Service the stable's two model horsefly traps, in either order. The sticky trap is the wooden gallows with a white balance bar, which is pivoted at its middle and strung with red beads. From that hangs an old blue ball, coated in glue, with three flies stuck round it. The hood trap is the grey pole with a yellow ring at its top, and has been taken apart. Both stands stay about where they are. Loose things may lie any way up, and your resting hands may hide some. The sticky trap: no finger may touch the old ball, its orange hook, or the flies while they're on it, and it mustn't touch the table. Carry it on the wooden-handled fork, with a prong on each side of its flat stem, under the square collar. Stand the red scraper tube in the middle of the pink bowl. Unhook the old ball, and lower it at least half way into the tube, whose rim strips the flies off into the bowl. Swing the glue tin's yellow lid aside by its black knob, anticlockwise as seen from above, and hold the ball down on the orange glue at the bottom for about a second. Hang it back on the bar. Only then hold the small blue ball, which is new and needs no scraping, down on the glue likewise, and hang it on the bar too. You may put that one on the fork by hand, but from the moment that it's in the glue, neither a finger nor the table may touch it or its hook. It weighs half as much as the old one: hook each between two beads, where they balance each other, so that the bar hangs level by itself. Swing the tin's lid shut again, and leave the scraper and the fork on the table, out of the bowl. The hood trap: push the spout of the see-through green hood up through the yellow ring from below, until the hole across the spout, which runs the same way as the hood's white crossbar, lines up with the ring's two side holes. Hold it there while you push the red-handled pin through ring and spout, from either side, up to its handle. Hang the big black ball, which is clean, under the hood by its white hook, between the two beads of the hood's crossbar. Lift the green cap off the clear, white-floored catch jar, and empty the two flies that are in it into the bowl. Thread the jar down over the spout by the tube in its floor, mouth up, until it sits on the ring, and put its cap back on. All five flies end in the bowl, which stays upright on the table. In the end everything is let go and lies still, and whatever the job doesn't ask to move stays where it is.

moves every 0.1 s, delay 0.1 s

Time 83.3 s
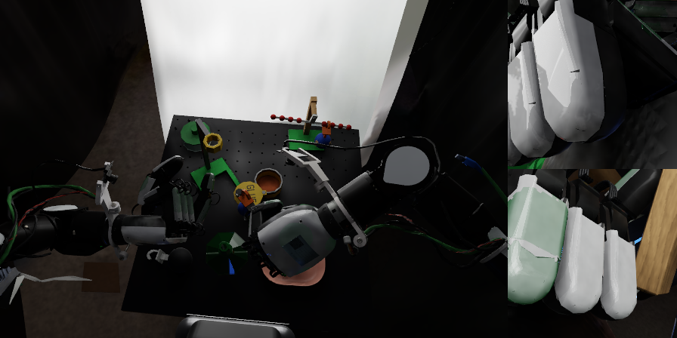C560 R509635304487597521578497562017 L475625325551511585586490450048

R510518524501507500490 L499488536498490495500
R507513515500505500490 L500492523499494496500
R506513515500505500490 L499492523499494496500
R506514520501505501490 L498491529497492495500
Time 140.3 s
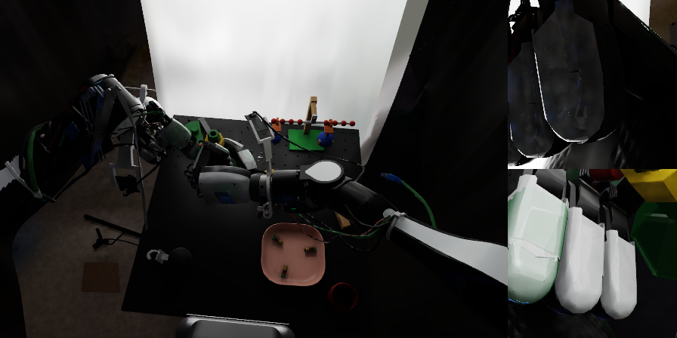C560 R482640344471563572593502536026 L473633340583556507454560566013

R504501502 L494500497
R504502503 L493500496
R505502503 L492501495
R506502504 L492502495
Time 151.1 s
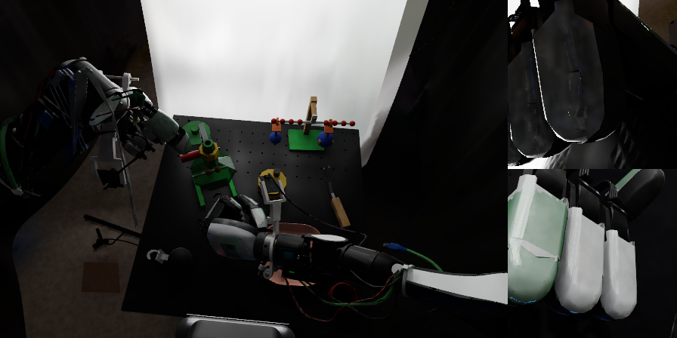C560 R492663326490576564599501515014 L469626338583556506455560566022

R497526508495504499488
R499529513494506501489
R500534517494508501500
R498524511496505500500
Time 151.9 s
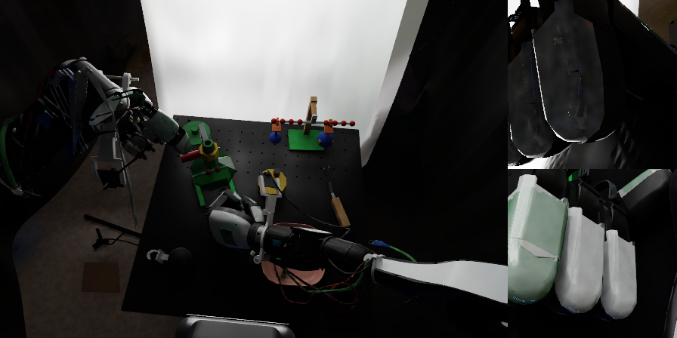C560 R493679336498583556600500502000 L469626338583556506455560566022

R498500511
R498500511
R498500510
R499500510
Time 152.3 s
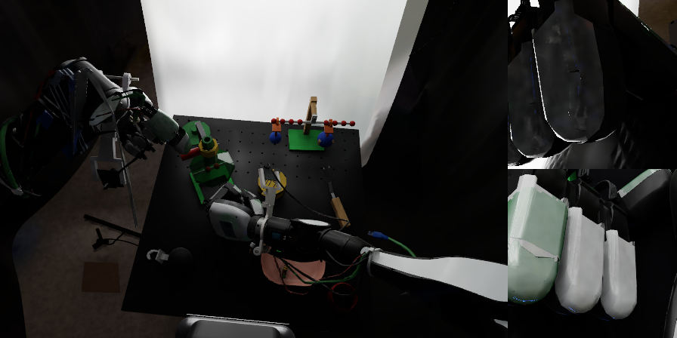C560 R493679339498583556600501503000 L469626338583556506455560566022

R499500510
R499500511
R500499504
R500499496
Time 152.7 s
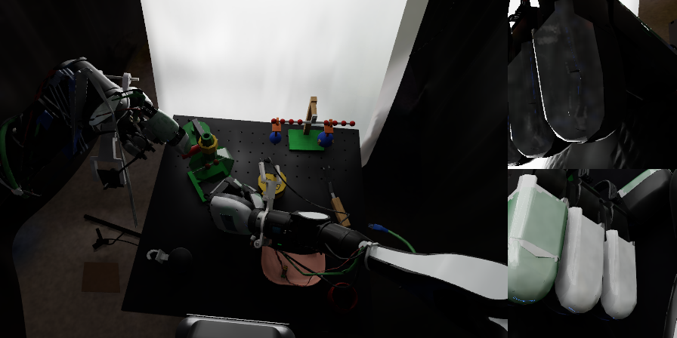C560 R493679342498582557600501503000 L469626338583556506455560566022

R500498493
R499498491
R502498492
R503499493
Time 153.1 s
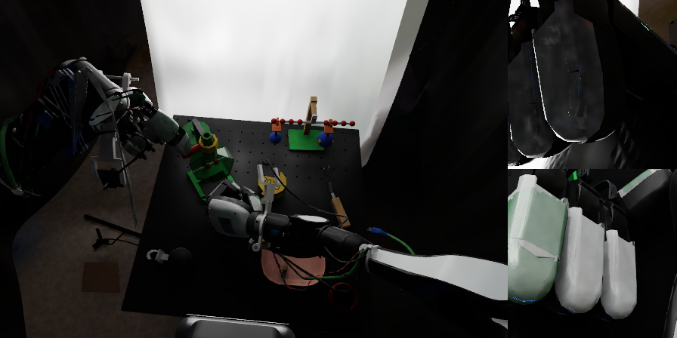C560 R492678340497582557600501503000 L469626338583556506455560566023

R503499494
R502499497
hold
hold
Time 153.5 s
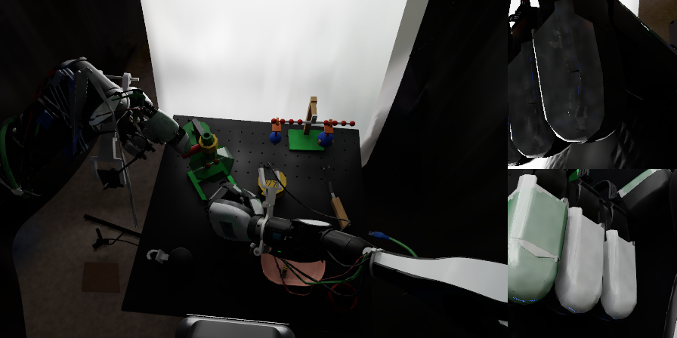C560 R493677338497582557600501503000 L469626338583556506455560566023

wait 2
R501494494 L493496493501500500500
R502487488 L486492485502501501500
R512483480499498501514 L484497479505502503508
R521482477499496501507 L487504477509503504508
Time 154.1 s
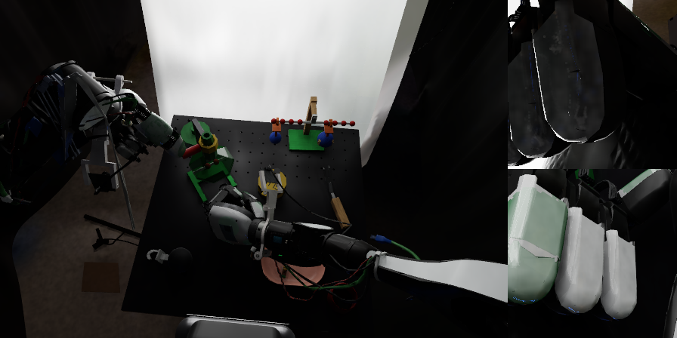C560 R494675333497583555600501504000 L465624334581558507454556569023

R522487486500498500505 L492506482507503503507
R530491491500498500509 L495511482507504503510
R535492491499497501509 L496515483510505505509
R537493493499497500507 L497516481509506505508
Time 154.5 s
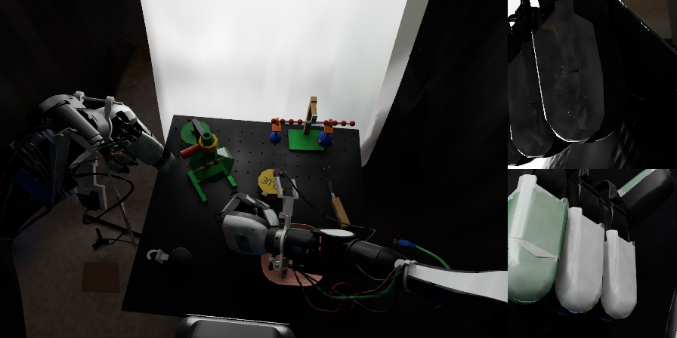C560 R501671328493584554600502509003 L463627329579561511454546576028

R540494501500498500513 L498517481508507506511
R542496507500498500512 L498517482509507506510
R541497509500498500510 L499517481508507505508
R544498513501499499514 L498518480507508506511
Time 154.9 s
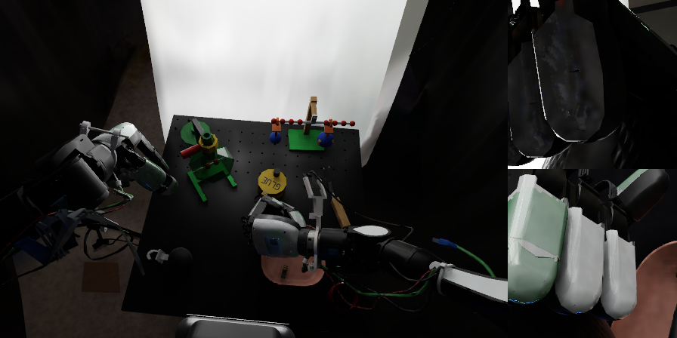C560 R513669326489584552599504514011 L463632323575565512458532585034

R542498513500498499512 L497519480508509507510
R539499512499498498510 L498518480507508506509
R539498512500497498515 L498519479505509506512
R540498512500497499513 L497519480505510506511
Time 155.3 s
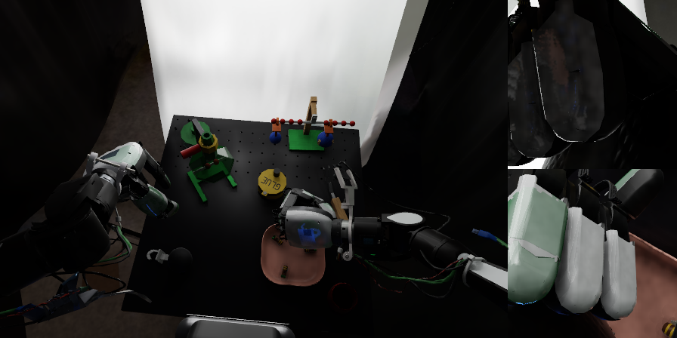C560 R529669331488585551598503519020 L462639317570570512467516593041

R538499512499497499510 L497518481505510506509
R539500512499497498515 L496519481504511507512
R538499512499496498513 L496520481503512507510
R533500510498497498510 L497519482502511506508
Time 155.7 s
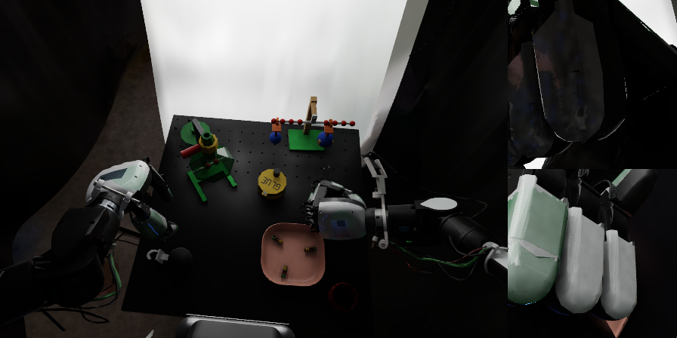C560 R545668335488586549597501523030 L462645311566575509481505598049

R517501506499498499508 L496522481501513507511
R504501503500499500506 L495525480501516509511
R496502499499499501505 L495527481500516509514
R495502498499499501505 L496526484499514508512
